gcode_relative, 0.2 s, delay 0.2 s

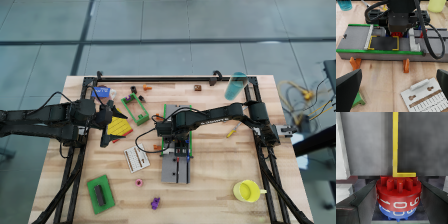R -3 -49 47, 0 0 -100, 100 -5 0, 43. L 11 196 196, 1 -85 -53, -100 -1 0, 80. Camera -262 10 937, 42 0 -91, 0 -100 -1

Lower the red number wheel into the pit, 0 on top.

T1 G91 G1 X0.0 Y0.0 Z-3.8 A0.0 B0.0 C0.0 S0.0
T2 G91 G1 X0.0 Y0.0 Z0.0 A0.0 B0.0 C0.0 S81.0
